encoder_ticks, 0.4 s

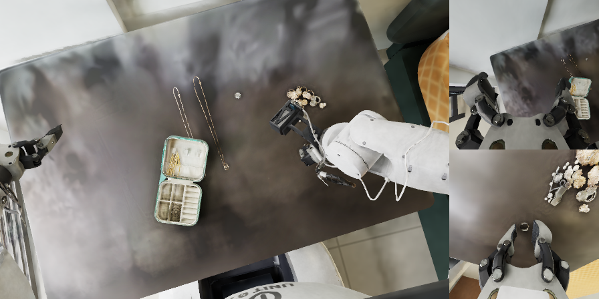R joints -41 -33 10 -108 -30 21 56, 328 -206 12, 19 13 -97, 57 -82 0, 32. L joints 87 -76 -111 -118 56 -26 -65, 460 328 232, 78 -26 -57, -30 -95 2, 120. Camera 221 20 931, 16 -4 -99, -24 -97 0
1582,1672,2162,816,1709,2288,2684,32,3042,1182,786,709,2687,1751,1312,120

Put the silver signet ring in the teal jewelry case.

1579,1673,2161,814,1705,2291,2679,7,3042,1182,786,709,2687,1751,1312,120
